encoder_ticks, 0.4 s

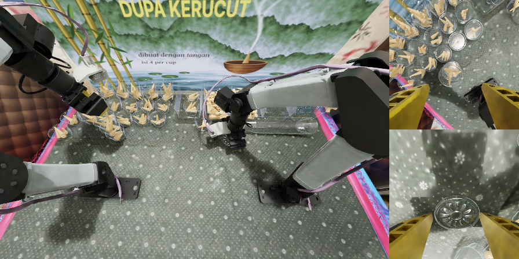R joints 39 99 54 -45 0 -63, 215 -134 12, 0 -1 -100, 98 21 0, 82. L joints 15 72 76 -85 12 50, 217 335 215, 20 -15 -97, -58 -81 1, 90. Camera -82 5 557, 52 2 -85, 3 -100 -1
2497,3177,2667,1531,2051,1335,82,2221,2869,2910,1084,2179,2615,90

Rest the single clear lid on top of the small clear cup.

2497,3178,2668,1532,2050,1334,70,2221,2869,2910,1084,2179,2615,90
